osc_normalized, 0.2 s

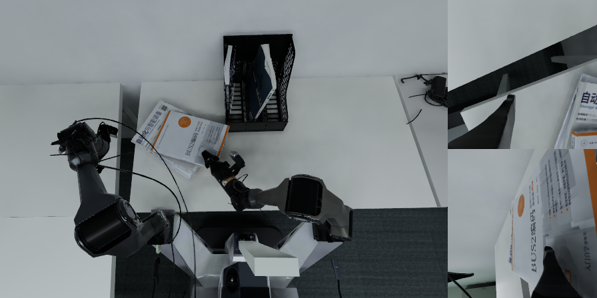R 247 123 84, 78 54 -32, -15 -34 -93, 36. L 243 457 177, 17 21 -96, 95 -31 10, 101. Camera -18 56 901, 34 1 -94, -2 -100 -2

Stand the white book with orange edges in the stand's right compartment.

[-0.007, -0.011, 0.050, 0.049, -0.017, -0.006, 0.78, 0.000, 0.000, 0.000, 0.000, 0.000, 0.000, -1.00]
